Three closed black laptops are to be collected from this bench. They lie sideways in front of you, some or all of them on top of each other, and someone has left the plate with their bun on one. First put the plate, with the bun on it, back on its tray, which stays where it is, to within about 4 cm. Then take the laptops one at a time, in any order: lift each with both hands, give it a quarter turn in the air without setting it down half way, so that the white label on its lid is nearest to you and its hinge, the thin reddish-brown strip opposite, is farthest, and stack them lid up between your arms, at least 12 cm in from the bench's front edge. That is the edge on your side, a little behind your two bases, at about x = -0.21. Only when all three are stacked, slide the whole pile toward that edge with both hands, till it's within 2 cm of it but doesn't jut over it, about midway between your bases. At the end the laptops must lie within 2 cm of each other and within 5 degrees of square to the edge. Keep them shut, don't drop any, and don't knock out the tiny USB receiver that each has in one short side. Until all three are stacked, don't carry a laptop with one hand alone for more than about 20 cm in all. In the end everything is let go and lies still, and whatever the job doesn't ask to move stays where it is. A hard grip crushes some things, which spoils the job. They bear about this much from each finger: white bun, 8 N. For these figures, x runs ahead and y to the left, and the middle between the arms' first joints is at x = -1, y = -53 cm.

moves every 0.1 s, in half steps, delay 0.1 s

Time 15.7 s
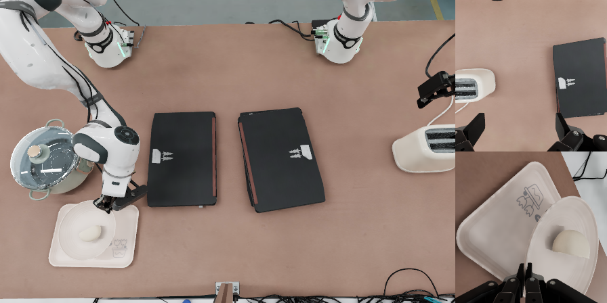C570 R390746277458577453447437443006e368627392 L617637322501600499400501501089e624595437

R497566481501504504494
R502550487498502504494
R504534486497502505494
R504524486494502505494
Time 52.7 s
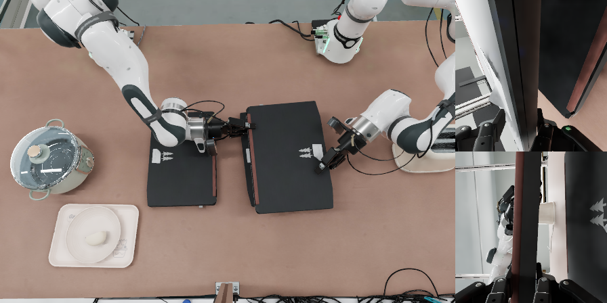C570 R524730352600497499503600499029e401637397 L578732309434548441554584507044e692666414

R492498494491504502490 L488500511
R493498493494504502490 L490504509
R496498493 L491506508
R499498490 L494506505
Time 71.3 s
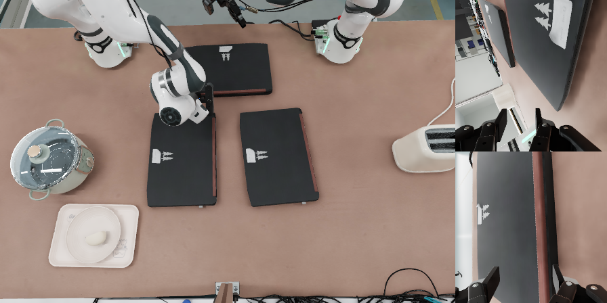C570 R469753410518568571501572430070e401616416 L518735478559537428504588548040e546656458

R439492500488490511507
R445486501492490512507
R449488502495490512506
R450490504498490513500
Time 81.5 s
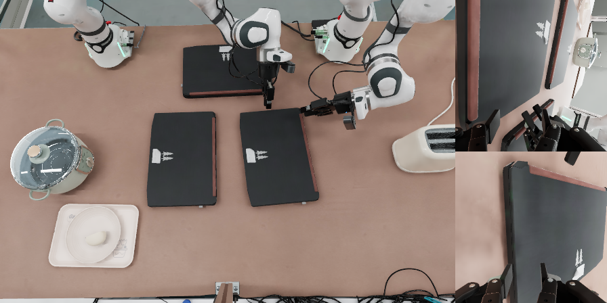C570 R540752385504573431507431428040e436641448 L572739371412547498453413486058e630599425

R521510503492498494500 L542538493480482499500
R518504505493498495500 L530550498486484499500
R517502507495498494500 L526556499489486499500
R515502508495498494500 L524556503492488499500
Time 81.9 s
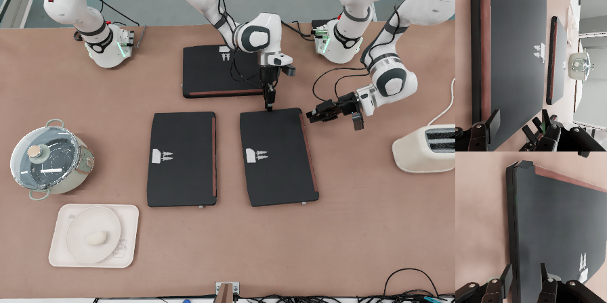C570 R541755384504572430507430429040e438645448 L576741367412545484455411495058e632601423

R514504507495500494500 L521552506496492498500
R515504508496498496500 L517546507499494499500
R515502508496498496500 L512540508501494499500
R515502508496498496500 L511538509503494497500
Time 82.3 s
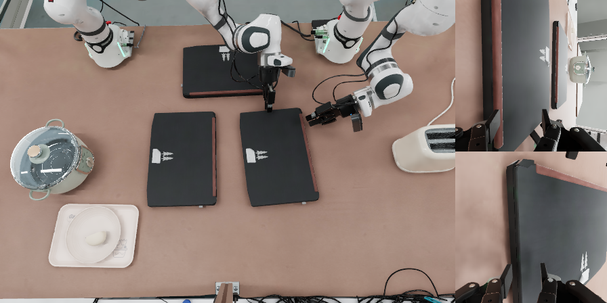C570 R541756384504571430507430429040e438646448 L577747366412543480456410498058e634604417

R515502508496498496500 L512536511503494497500
R514502509496498496500 L511536512503496497500
R512502508496498496500 L509534513503496497500
R512500508496498496500 L511530512504496496500
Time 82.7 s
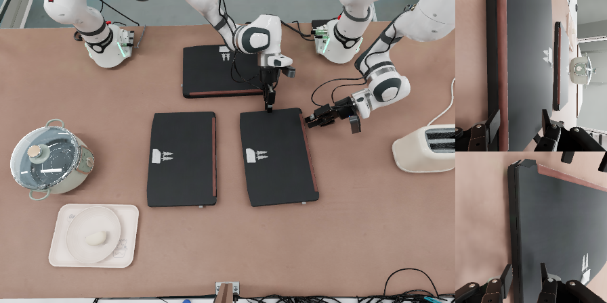C570 R541757384504571430507430429040e438646448 L576750365412543479456410498058e635606414

R515498508496498496500 L512524513504496496500
R515496508496498496500 L512520513504496496500
R515496508496498496500 L512516516503496497500
R512498508496498496500 L512516516503496497500
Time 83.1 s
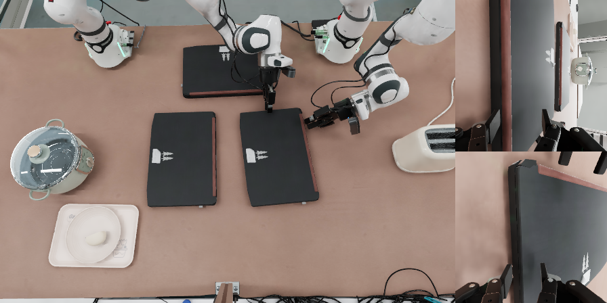C570 R541756384505571430507430429040e438647448 L576751365412543479456410498058e636608413

R508500506 L512516516504496496500
R505502503 L510514518
L509508516
L505502512
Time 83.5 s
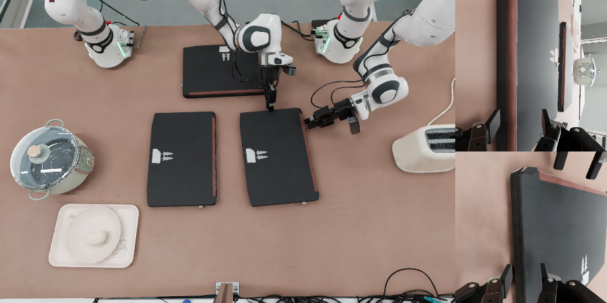C570 R543757385506570429506428430040e439647450 L577753366413545479455411496058e636608412

L504498507
L503496503
L500494500
L500494500
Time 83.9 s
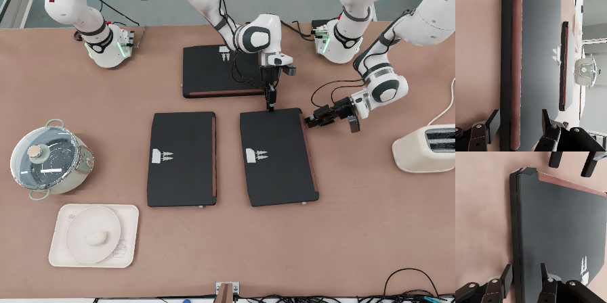C570 R543756384506570429506428431040e439647450 L578754367413545479455411495058e636608412

L499494499
L499494499
L499494499
L499494499
L499494499
L499494499
L499494499
L499494499
L499494499
L499496501
L497498503
L498498504
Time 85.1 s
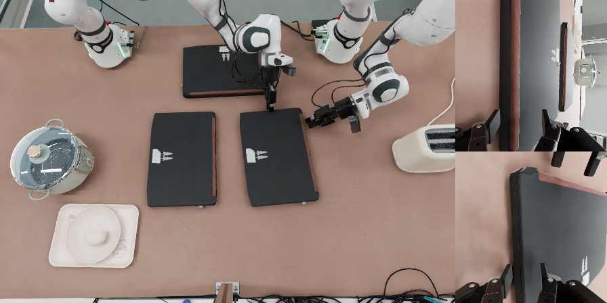C570 R543757384507570429506429430040e439647449 L578753367413545478455411496058e636608413

L498500504
hold
hold
hold
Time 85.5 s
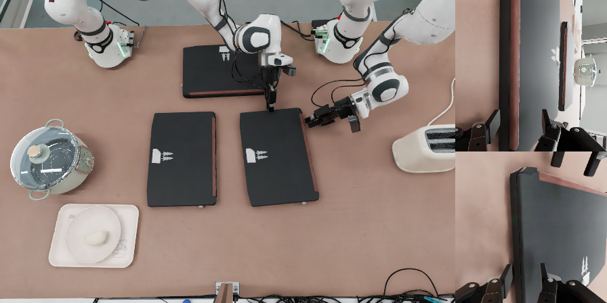C570 R543757384506570429506429430040e439647449 L578753367413545479455411495058e636608413

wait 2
R500502497 L499500499
R502504496 L500500497
R502506490 L499502496
R502508485 L499502496
R504508480 L499504493
R507510478 L499504493
R510510484 L499504493
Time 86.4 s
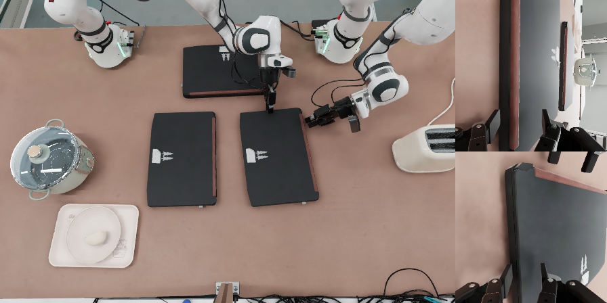C570 R542757382506570429505429430040e439647448 L578753367413545479455411495058e636608413

R509512486 L498504491
R512512487 L498506491
R511514485 L498506491
R511518485 L498506491
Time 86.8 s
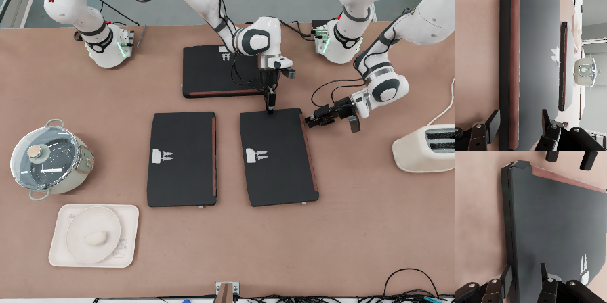C570 R542757382506570429505429430040e439648448 L578753367413545478455411495058e636608413

R511518485 L498506491
R511520485 L498508494
R509518486 L497508497
R509516486 L497510500
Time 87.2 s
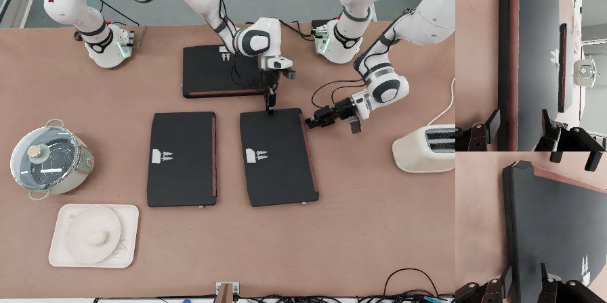C570 R542758382506570429505429430040e439648448 L578753365413545478455411495058e636608413

R508514485 L497510503
R508512485 L499510501
R508512485 L500508500
R507510486 L501506499
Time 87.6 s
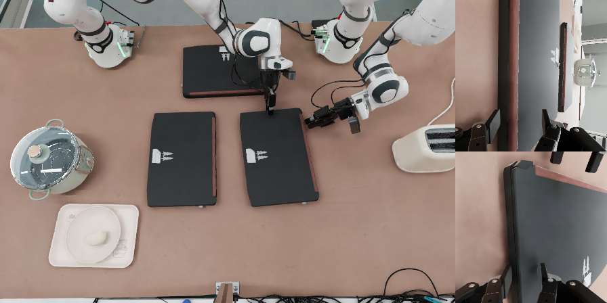C570 R543758381506570429505429430040e439649448 L577753366413545479455411495058e636608412

R507510486 L501504499
R505506490
R500500500500500500500 L500500500
hold
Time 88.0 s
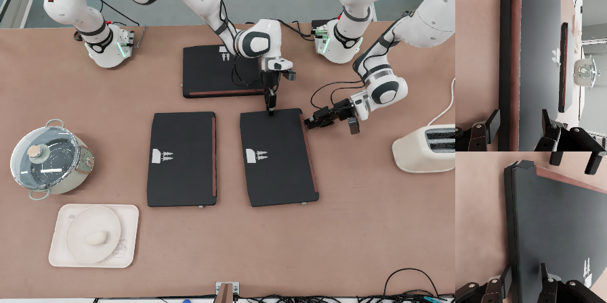C570 R543759381506570429505429430040e439650447 L577754366413545479455411495058e636609411

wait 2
R500502494
R501506492
R501506492500500500460 L500500500
R500506494500500500460
R500502494500500500461
R499494490500500500468 L499502501
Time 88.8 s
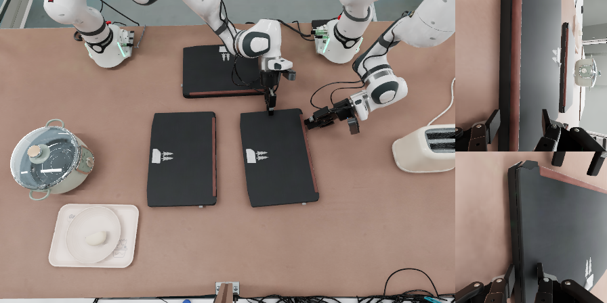C570 R543759382506570429506429430032e439650447 L577754366413545479455411495058e636609411

R499488490500500500468
R499484490500500500468
R499478490 L499504501
R499472490 L499504501
R499468490 L499504501
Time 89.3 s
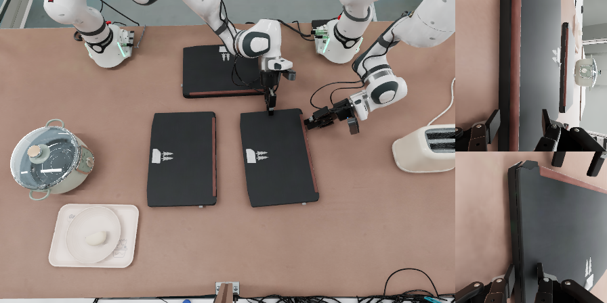C570 R543759382506570429506429430032e439650447 L577754365413545479455411495058e636609411

R499462490 L499506501
R499458490 L499506501499500501500
R499456490 L499506501
R499456490 L499504501
R499456490
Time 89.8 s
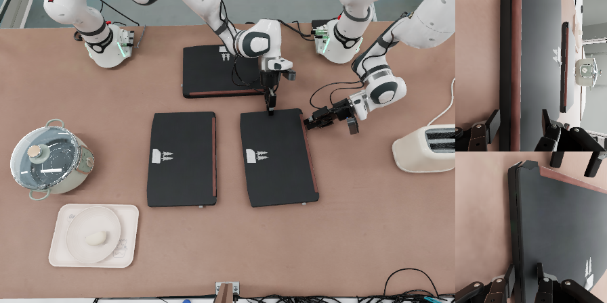C570 R543759382506571429506429430032e439650447 L577755366413545478455411496058e636609411

R499456490
R499456490 L502496496
R499456490 L502496496
R498460491 L500496497
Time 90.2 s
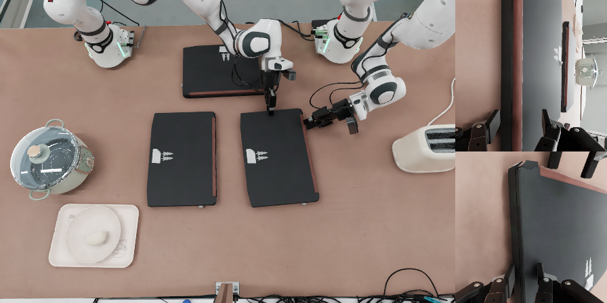C570 R543758381507571430506430429032e439649447 L577755366413545478455411496058e636609410

R496468496
R492480499
R491494502
R491502502
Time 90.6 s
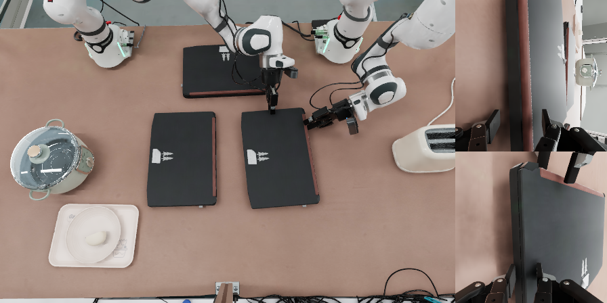C570 R544753380507571430505429429030e438646446 L577755366413545478455411496058e636609410

R493506504
R496506504
R497504505
R500504506
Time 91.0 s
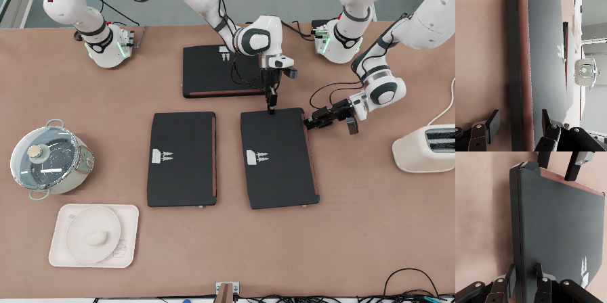C570 R543754380507571430506429430030e438646446 L577755366413545478455411496058e636609410

R501502504
R502502506
R504502504
R504502504
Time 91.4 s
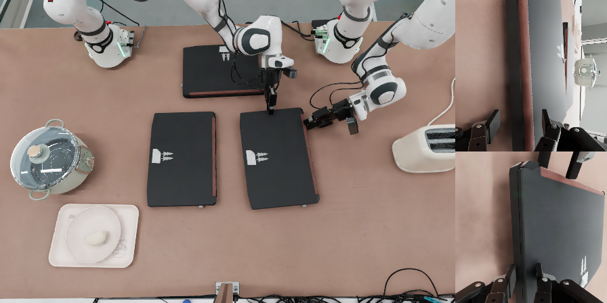C570 R542754380506570429506429430030e438646447 L577755366413545478455411496058e636609410

R504502504
R504502504
R504502504
R504502504 L496502498
R504502504 L492502497
R505502503 L481502493
R505502503 L471504491
R505502503 L461504492
R505502503 L455506492
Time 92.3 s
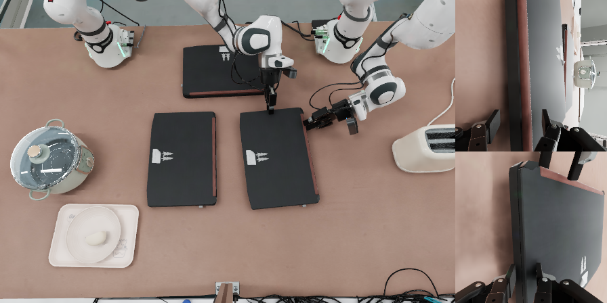C570 R542754380506570429506429430029e438646447 L575754365413544477456410495058e635609410

R505502503 L455508492
R504502502 L458512492
R504502502 L469514495
R506500500 L472516495
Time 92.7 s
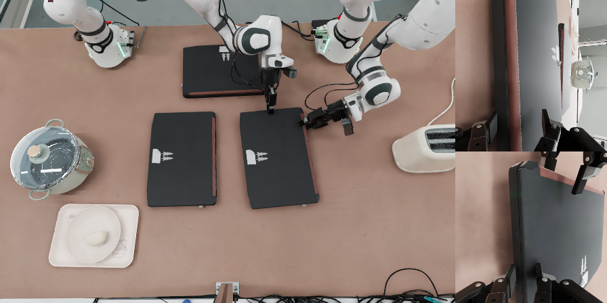C570 R542754380506570429506429430029e438646447 L571754364413543477457410496058e634609410

R506500500 L471514494
R506500500 L471512494
R506500500 L469510495
R506500500 L468508494
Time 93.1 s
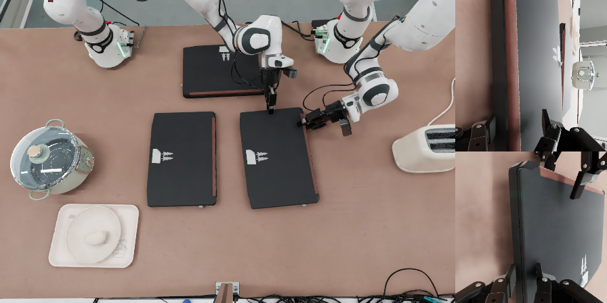C570 R542754380506570429506429430029e438646447 L569754363413544477456410495058e633610409

R506500500 L469508495
R504500499 L472506495
R504502499 L476508497499504499460
R503502500 L479508497499504499460
